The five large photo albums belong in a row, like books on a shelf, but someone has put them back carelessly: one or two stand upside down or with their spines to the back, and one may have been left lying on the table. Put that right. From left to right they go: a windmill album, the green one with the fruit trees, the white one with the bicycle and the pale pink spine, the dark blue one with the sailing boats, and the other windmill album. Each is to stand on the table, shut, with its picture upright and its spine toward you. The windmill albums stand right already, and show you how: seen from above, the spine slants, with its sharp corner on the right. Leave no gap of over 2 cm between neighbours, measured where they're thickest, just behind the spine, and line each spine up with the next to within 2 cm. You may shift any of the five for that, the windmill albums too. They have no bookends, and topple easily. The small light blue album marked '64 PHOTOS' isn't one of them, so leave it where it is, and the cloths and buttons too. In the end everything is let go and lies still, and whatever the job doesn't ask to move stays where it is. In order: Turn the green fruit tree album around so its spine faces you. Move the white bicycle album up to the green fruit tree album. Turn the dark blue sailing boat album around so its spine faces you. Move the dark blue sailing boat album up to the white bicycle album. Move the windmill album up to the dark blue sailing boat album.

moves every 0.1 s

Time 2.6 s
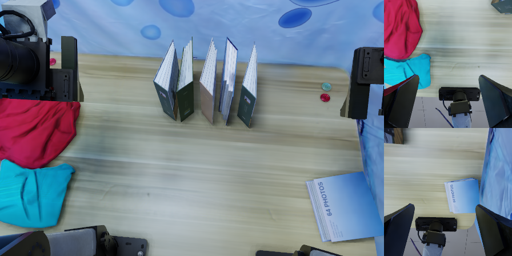C568 R572606300502589545600501493087 L434607311502590543600501492087

R494501506502503500494
R488501511504505499494
R471505520505506499489
R457506525507506500493
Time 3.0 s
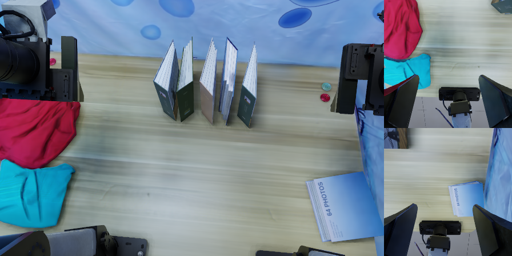C568 R565609304502589546600501493077 L434607311502590543600501492087

R445507529509506500489
R441508531510507500493
R439509532510507500490
R440510534509507500493
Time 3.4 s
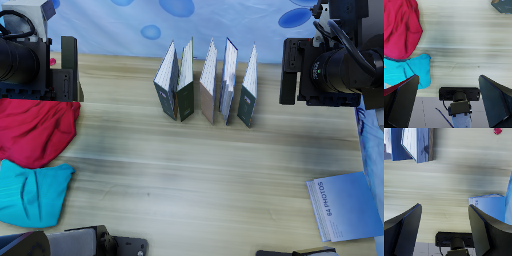C568 R544612312501586552600501495065 L434607311502590543600501492087

R440515536507507499490
R440518536506507499493
R439514535508506499489
R439507536510505499493
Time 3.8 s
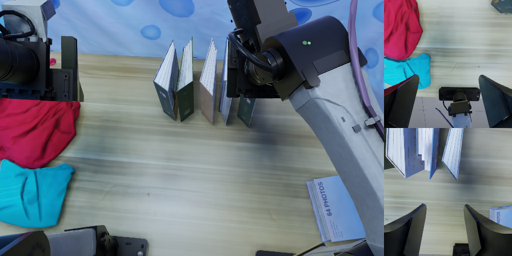C568 R522621320503585552600499496052 L434607311502590543600501492087

R440502535511505500495
R442503534511504500500
R450505529509504500500
R457505525508503500500
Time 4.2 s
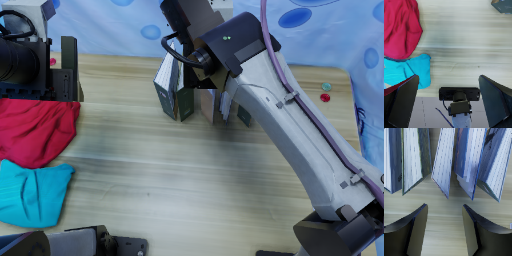C568 R503625329503582558600499497049 L434607311502590543600501492087

R464504522507503500500
R468503520507503500500
R473504520506502500500
R478505520505502500500
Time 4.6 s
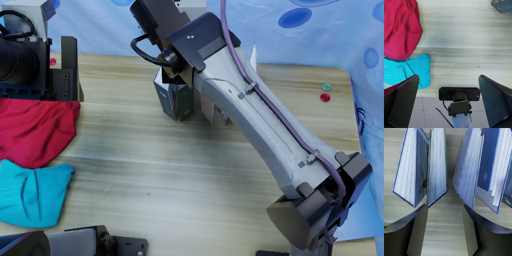C568 R493628335503580561600499497049 L434607311502590543600501492087

R486505521504502500500
R492504521504501500500
R496501518503501500500
R499499515503502500500
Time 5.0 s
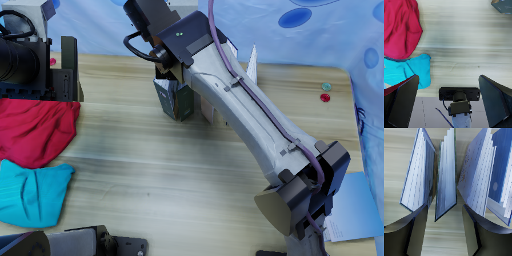C568 R490630339502579562600500497049 L434607311502590543600501492087

R499497512503501500500
R502498508
R502499508
R502499507
R502499507
R502499507
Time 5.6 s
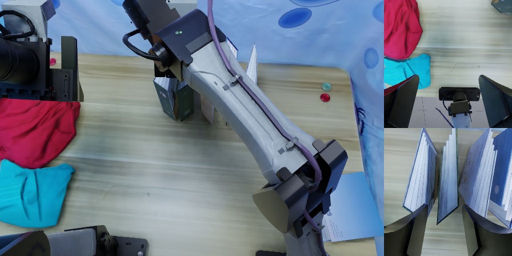C568 R490630340502578562600500496049 L434607311502590543600501492087

R502499506
R502499505
R501499502
R501499501
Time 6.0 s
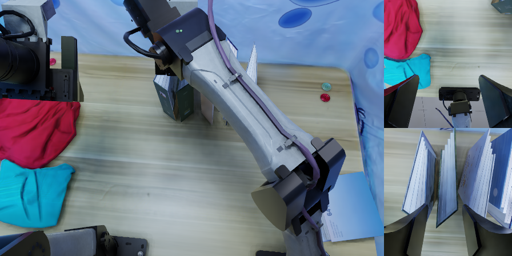C568 R490630341503578563600500496049 L434607311502590543600501492087

hold
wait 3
R500502501
R501504502
R501507506
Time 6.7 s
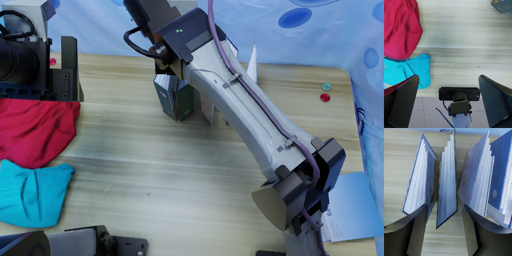C568 R490629342503577564600500496049 L434607311502590543600501492087

R500510509
R501514510500500500500
R501516510
R501515509
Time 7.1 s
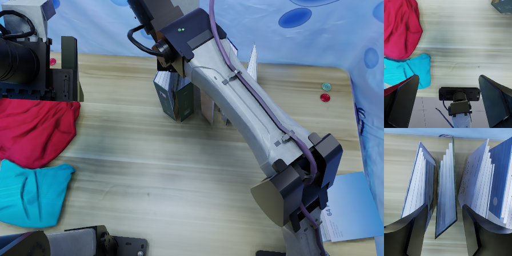C568 R491631345503576565600500495049 L434607311502590543600501492087

R501517508
R501519507
R500522505498500500500
R499525503
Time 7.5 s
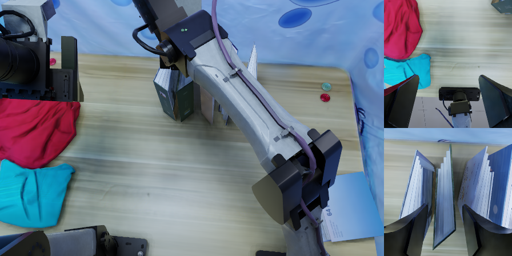C568 R492634348503575566600500494049 L434607311502590543600501492087

R498525502
R499526500497499500495
R500526498496499499495
R500523497496499499500
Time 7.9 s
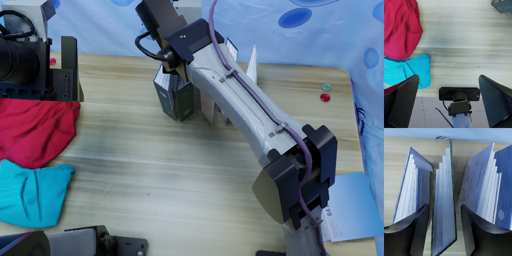C568 R492640349504576565600499494045 L434607311502590543600501492087

R499518497
R498515497
R499513496
R499510496
